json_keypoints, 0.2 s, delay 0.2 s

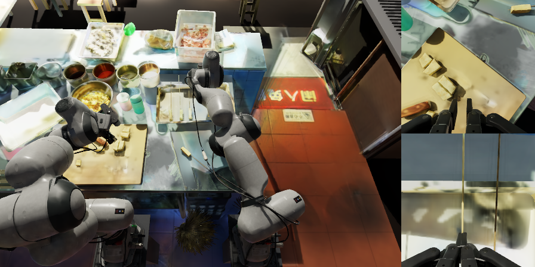R 820 -110 62, 18 1 -98, 6 -100 0, 2. L 386 355 220, 15 -19 -97, -77 -64 0, 17. Camera -184 -33 1255, 50 -2 -86, 0 -100 3
{"right": {"points": [798.2, -111.8, 180.5, 818.9, -99.3, 62.5, 820.3, -121.2, 62.4]}, "left": {"points": [367.5, 378.1, 336.5, 371.5, 343.6, 220.1, 400.1, 367.4, 220.0]}}

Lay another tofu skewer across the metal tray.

{"right": {"points": [800.8, -111.2, 164.6, 821.8, -98.6, 46.6, 823.4, -120.6, 46.6]}, "left": {"points": [367.7, 378.1, 336.4, 371.7, 343.7, 220.0, 400.1, 367.3, 219.9]}}
